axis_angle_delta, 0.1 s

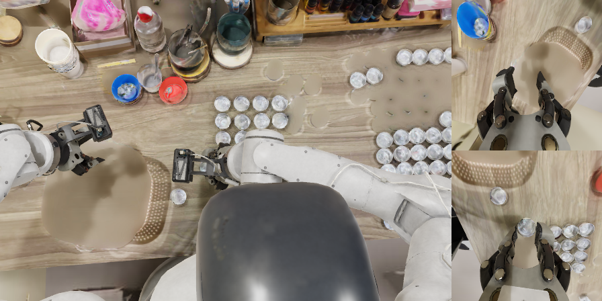R 301 72 59, 5 43 -90, 100 -8 1, 37. L 338 324 102, 19 -41 -89, -91 -42 0, 42. Camera 139 39 1342, 16 0 -99, -1 -100 0

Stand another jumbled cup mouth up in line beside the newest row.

right position: 1.0 -3.0 0.2; rotation: 0.04 0.06 -1.00 9.5; gripper: 3.5
